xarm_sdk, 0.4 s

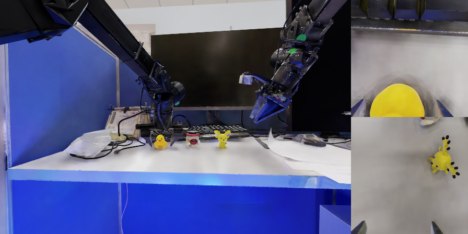R 431 -237 112, 29 49 -82, 95 -26 18, 57. L 540 42 15, 57 10 -81, 15 -99 -1, 67. Camera -39 -3 129, 100 -1 -4, -1 -100 0
right.set_servo_cartesian([430.7, -237.5, 112.1, 167.7, -32.9, 81.7])
right.set_gripper_position(552)
left.set_servo_cartesian([540.5, 42.0, 15.5, -178.9, -35.6, 7.7])
left.set_gripper_position(647)

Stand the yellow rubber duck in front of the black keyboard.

right.set_gripper_position(558)
left.set_servo_cartesian([534.9, 40.6, 25.8, -179.2, -35.7, 7.9])
left.set_gripper_position(657)
